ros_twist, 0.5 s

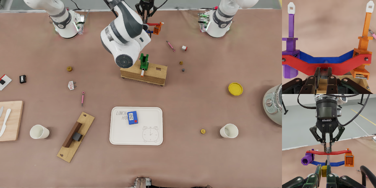R 211 -9 255, -84 15 -53, 18 98 -1, 11. L 69 21 180, 46 -11 -88, 21 98 -1, 14. Camera 852 20 1050, -33 -2 -94, -1 100 -2

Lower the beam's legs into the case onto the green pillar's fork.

right_twist: {linear: {x: -0.032, y: 0.006, z: -0.017}, angular: {x: 0.00, y: 0.00, z: 0.01}}
right_gripper: {position: 0.000}
left_twist: {linear: {x: 0.000, y: -0.001, z: 0.000}, angular: {x: -0.01, y: 0.01, z: -0.01}}
left_gripper: {position: 0.000}
